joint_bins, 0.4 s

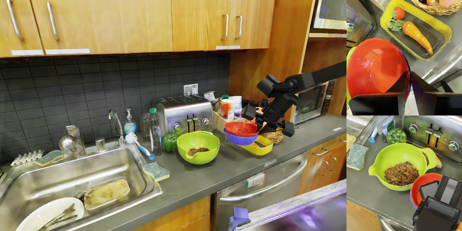R joints -1 98 72 -35 -1 48, 421 -2 140, 48 0 -88, -66 -66 -36, 5. Camera -8 577 452, 86 -40 -33, -44 -90 -4

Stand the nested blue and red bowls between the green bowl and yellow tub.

129 131 118 140 129 129 0
